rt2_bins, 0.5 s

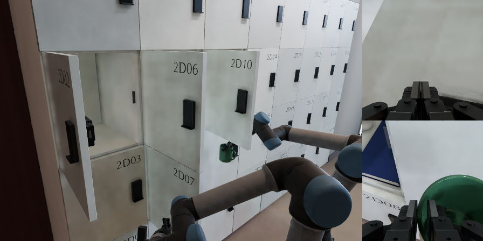R 488 -70 319, 63 22 -74, 34 -94 1, 9. L 286 497 203, 60 -67 -43, 29 -32 90, 1. Camera -333 959 888, 73 -62 -30, -65 -76 0

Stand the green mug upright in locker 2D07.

0 142 201 50 131 129 173 255 128 128 128 128 128 128 255
